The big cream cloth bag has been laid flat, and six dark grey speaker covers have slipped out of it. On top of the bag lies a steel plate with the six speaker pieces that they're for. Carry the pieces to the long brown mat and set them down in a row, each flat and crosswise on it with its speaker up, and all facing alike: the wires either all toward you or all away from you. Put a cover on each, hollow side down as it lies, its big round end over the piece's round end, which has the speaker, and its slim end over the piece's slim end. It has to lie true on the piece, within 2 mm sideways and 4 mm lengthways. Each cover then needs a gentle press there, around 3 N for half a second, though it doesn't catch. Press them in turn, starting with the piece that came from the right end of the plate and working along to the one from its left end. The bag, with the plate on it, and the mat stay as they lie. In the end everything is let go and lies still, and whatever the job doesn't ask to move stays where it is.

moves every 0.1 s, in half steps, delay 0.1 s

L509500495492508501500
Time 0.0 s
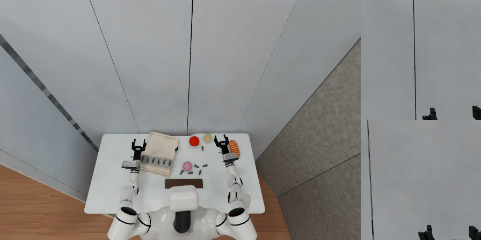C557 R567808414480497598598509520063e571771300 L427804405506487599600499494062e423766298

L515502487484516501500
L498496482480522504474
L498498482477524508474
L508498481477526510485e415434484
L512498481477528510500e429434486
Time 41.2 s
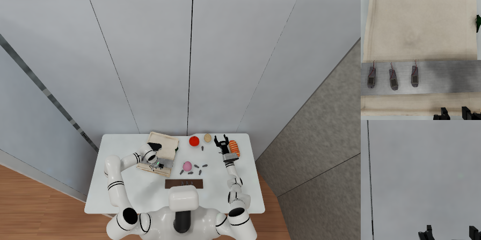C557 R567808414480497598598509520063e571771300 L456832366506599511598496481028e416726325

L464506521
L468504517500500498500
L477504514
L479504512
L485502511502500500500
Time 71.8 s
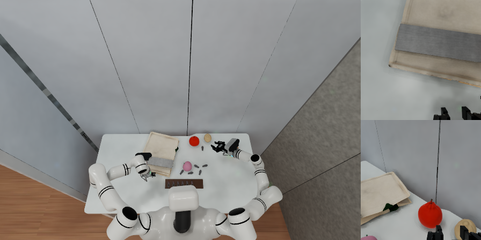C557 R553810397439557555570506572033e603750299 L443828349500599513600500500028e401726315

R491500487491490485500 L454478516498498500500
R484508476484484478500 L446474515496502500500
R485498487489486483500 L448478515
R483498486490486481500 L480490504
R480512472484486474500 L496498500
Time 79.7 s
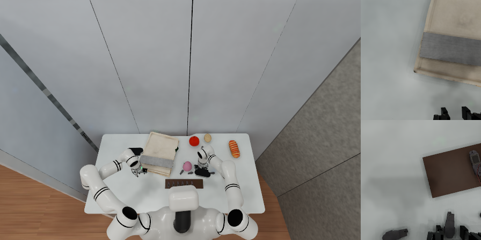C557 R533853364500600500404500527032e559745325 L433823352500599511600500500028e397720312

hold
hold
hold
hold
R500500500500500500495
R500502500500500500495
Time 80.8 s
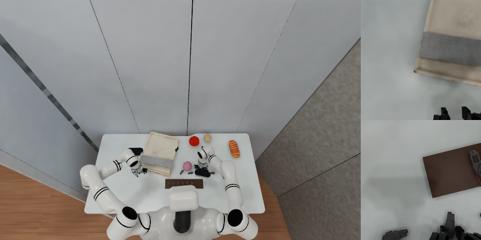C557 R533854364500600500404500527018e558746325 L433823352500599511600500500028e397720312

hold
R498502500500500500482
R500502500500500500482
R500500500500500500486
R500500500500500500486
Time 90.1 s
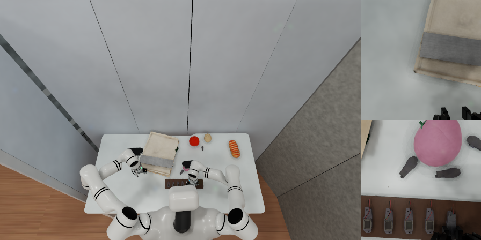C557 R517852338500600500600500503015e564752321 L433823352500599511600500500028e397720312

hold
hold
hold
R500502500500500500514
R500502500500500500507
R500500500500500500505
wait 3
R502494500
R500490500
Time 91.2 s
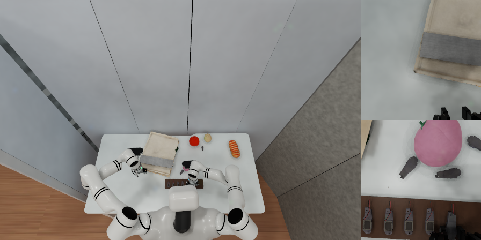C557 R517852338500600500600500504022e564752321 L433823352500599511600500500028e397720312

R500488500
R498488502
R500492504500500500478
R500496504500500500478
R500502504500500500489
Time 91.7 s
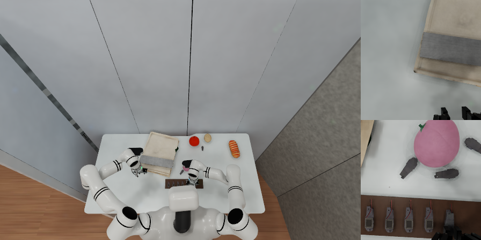C557 R517850338500600500600500504000e565751322 L433823352500599511600500500028e397720312

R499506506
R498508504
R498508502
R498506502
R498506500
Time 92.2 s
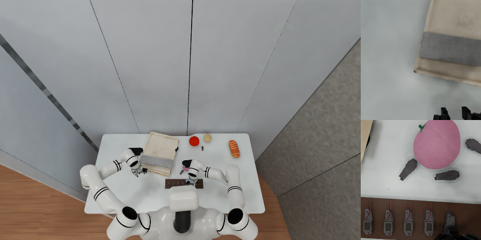C557 R517851339500600500600500503000e564752321 L433823352500599511600500500028e397720312

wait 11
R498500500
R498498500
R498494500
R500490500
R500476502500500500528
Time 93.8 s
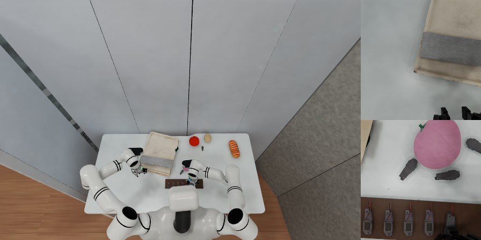C557 R517851339500600500600500503000e564751322 L433823352500599511600500500028e397720312

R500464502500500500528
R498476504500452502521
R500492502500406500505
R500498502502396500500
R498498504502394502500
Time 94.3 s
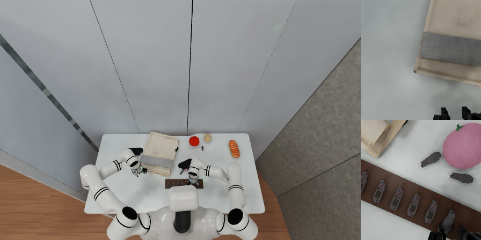C557 R517847339500600499582500557027e565748324 L433823352500599511600500500028e397720312

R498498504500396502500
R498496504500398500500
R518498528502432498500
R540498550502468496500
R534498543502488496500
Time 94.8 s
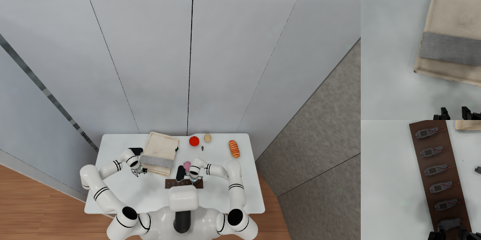C557 R521847343501600500521500598027e566744325 L433823352500599511600500500028e397720312

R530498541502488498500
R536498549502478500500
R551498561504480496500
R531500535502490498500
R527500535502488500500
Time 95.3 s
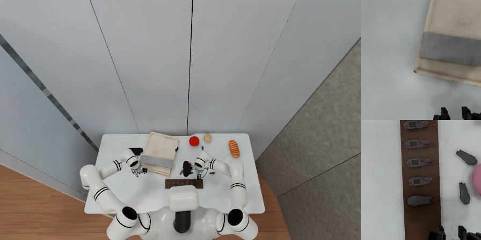C557 R530846354503600502506498600027e569742326 L433823352500599511600500500028e397720312

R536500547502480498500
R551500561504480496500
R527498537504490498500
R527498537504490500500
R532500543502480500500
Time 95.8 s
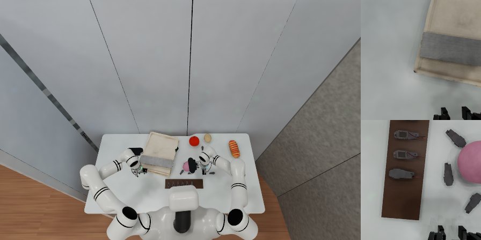C557 R538847364504600505487496599027e569741326 L433823352500599511600500500028e397720312

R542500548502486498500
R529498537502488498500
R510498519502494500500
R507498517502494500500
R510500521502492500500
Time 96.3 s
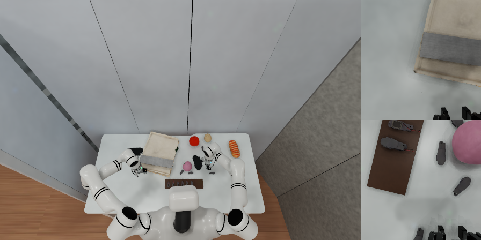C557 R545847372505600506476495597027e569741326 L433823352500599511600500500028e397720312

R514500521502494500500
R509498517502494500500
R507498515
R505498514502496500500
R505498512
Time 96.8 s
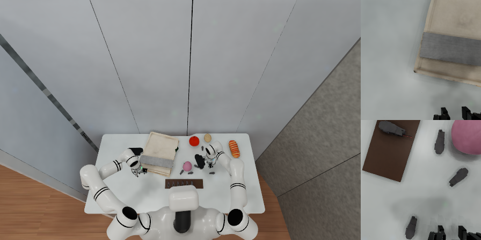C557 R549847376505600508471494595027e568741326 L433823352500599511600500500028e397720312

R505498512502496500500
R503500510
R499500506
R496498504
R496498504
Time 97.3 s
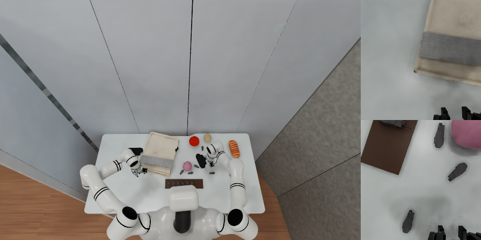C557 R550847377505599509469493595027e567742326 L433823352500599511600500500028e397720312

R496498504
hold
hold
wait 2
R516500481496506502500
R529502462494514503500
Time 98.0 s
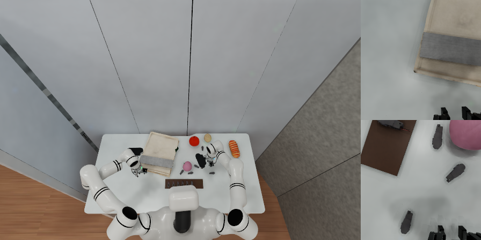C557 R550846376504600508470493595027e569741326 L433823352500599511600500500028e397720312

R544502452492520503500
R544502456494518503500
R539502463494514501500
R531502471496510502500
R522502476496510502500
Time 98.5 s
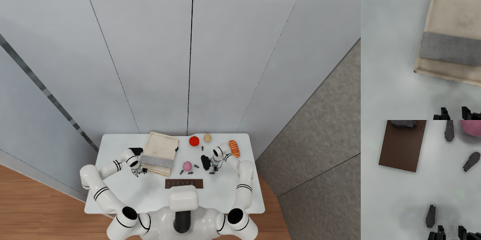C557 R558847367502600503484498599027e580741323 L433823352500599511600500500028e397720312

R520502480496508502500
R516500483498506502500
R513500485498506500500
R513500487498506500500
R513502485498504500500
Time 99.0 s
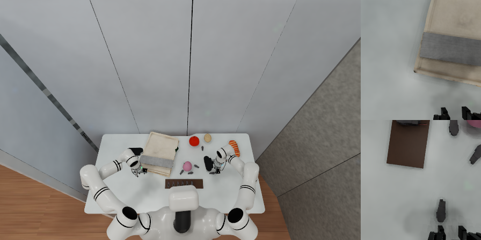C557 R561847364500600501489499599027e584740321 L433823352500599511600500500028e397720312

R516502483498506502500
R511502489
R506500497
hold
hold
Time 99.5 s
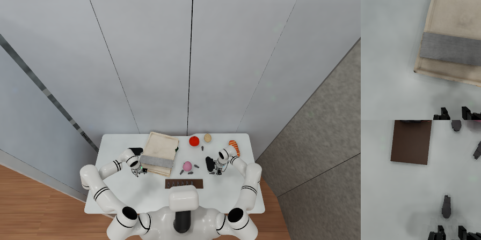C557 R563847362500600500492500600027e586741320 L433823352500599511600500500028e397720312

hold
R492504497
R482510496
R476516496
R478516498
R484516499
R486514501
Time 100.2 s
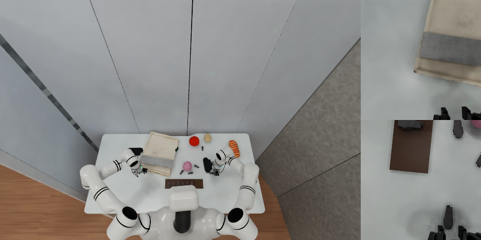C557 R558850361499600500493500600027e584743320 L433823352500599511600500500028e397720312

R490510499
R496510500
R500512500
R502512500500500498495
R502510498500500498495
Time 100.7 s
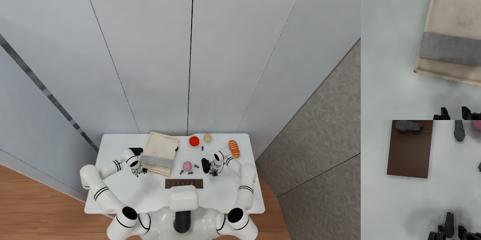C557 R556853361499600500493500600026e582744320 L433823352500599511600500500028e397720312

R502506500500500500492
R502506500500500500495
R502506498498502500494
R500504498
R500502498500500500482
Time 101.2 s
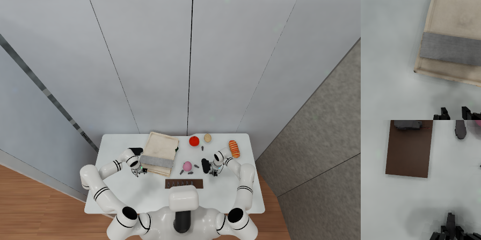C557 R557854361500600500493500600017e581745320 L433823352500599511600500500028e397720312

R500502498500498498484
R502502498500500498486
R502500500500500500486
R502500500500500500486
hold
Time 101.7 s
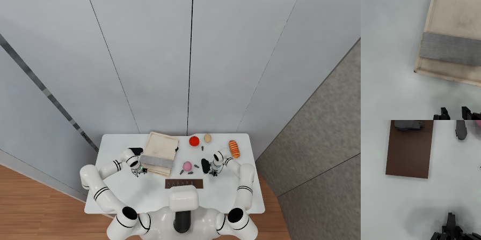C557 R556854361500600500493500600015e581745320 L433823352500599511600500500028e397720312

hold
hold
R502496498
R502492498
R500478500
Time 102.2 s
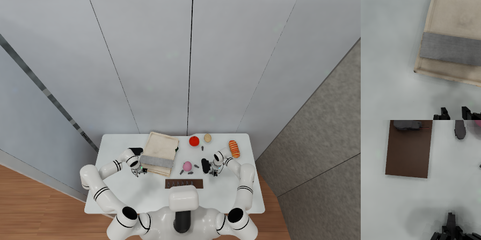C557 R557853361500600500493500600015e581744320 L433823352500599511600500500028e397720312

R500466500
R498474504500544500490
R498490502500592500490
R498498502500602500490
R498500498500602500490
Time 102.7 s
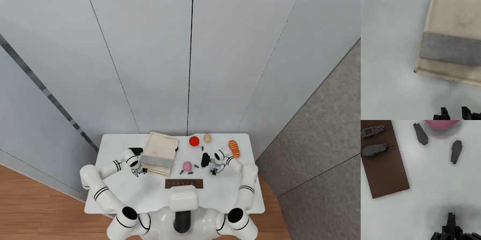C557 R557849361500600500548500588015e583743320 L433823352500599511600500500028e397720312

R477500484500566500490
R456498472500528500490
R439498462498522502490
R437498460500524500490
R450496471500514500490
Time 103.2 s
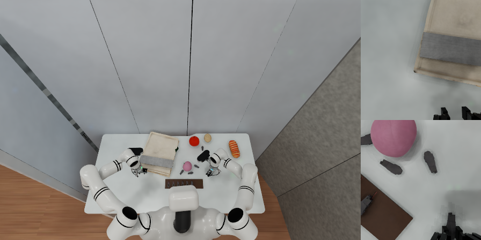C557 R547849355500600500582500558015e582744320 L433823352500599511600500500028e397720312

R450496471500514502490
R445496469500524500490
R448498471500514500490
R448496471500514500490
R445496465500524500490
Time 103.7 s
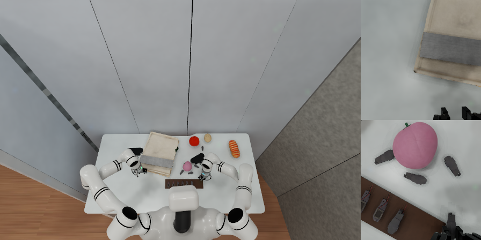C557 R536848348500600500591500542015e577747321 L433823352500599511600500500028e397720312

R448496471500514502490
R448496471500514502490
R443496467500524500490
R449496469498514502490
R454496474500512500490
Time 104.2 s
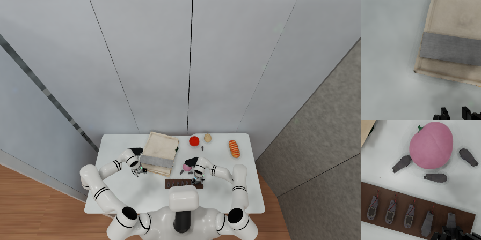C557 R523847340499600500597501524015e571750321 L433823352500599511600500500028e397720312

R458496476500518500490
R454496474500512502490
R466498481500510500490
R471498483500508500490
R477496488500508500490
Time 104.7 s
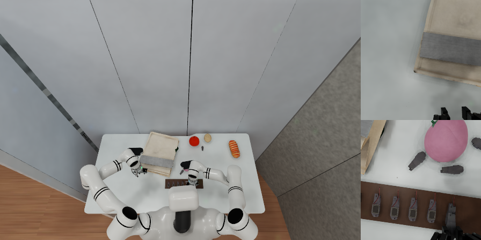C557 R515847335500600500600500510015e565752321 L433823352500599511600500500028e397720312

R481496490
R483498492500504500490
R485498493500506500490
R485498493500506500490
R485498493
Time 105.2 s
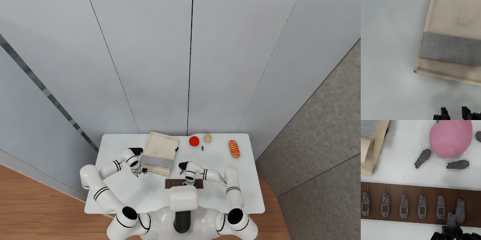C557 R511847333500600500600500504015e562753321 L433823352500599511600500500028e397720312

R490498495500502500490
R496498498
hold
hold
hold
